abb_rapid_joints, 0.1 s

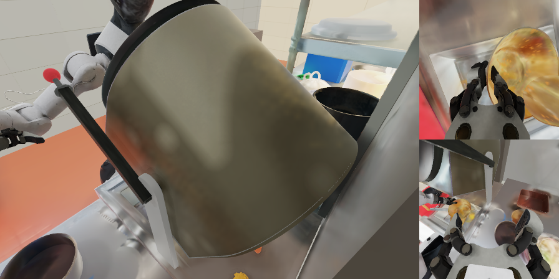R joints -102 -33 159 -90 14 -48 80, 353 -561 522, 85 44 -29, 46 -89 0, 121. L joints 58 -99 -39 -79 72 37 -54, 454 -121 166, 59 -28 -76, -26 -95 15, 6. Camera 919 -544 846, -52 60 -60, 76 65 0
T_ROB_R: MoveAbsJ [-102.0,-32.8,158.6,-89.9,14.3,-47.8,79.7], vmax, fine, tool0;
T_ROB_R: g_MoveTo 120.6;
T_ROB_L: MoveAbsJ [58.4,-98.7,-39.2,-79.0,72.3,36.8,-53.6], vmax, fine, tool0;
T_ROB_L: g_MoveTo 5.6;

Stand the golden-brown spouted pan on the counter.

T_ROB_L: MoveAbsJ [59.6,-96.8,-39.1,-83.3,72.4,37.5,-55.8], vmax, fine, tool0;
T_ROB_L: g_MoveTo 0.0;
